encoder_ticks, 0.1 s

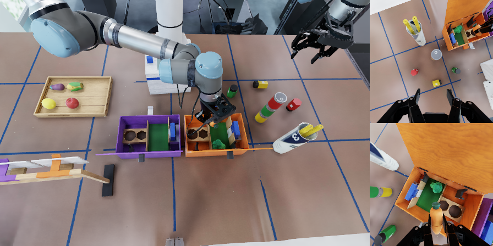R joints 31 -19 57 -74 108 45, 531 162 138, 10 20 -98, 45 -88 -13, 30. L joints -65 -83 -137 -74 -131 -14, 367 514 316, 1 0 -100, -36 -93 0, 75. Camera 850 -8 793, -43 7 -90, 7 100 5
2401,1831,2702,1202,3280,2565,30,1305,1099,491,1205,563,1891,75

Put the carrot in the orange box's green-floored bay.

2380,1912,2575,1278,3263,2699,0,1305,1099,491,1205,563,1891,75
